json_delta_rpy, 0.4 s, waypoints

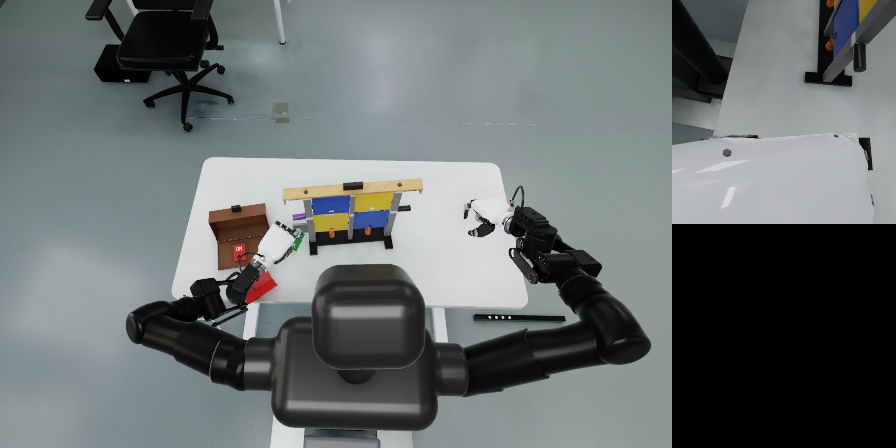R 400 -324 278, -3 50 -87, 98 18 7, 38, tips -54 108 197, -55 181 186, -64 128 153, -84 130 144, -104 131 134. L 408 182 132, 35 -53 -77, 66 -45 61, 59, tips 39 112 194, 41 193 191, 56 130 159, 76 134 150, 96 137 141. Camera -93 30 1190, 47 2 -88, 3 -100 -1

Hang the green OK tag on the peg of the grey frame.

{"right": {"position": {"x": 0.0, "y": 0.1, "z": 0.1}, "grip": 0.43, "thumb": {"thumb_x": -0.1, "thumb_y": 0.9, "thumb_z": 0.0}, "index": {"index_x": -0.1, "index_y": -0.8, "index_z": 0.2}}, "left": {"position": {"x": 2.1, "y": 0.2, "z": -6.7}, "rotation": {"roll": -0.1, "pitch": 0.3, "yaw": 0.4}, "grip": 0.16}}
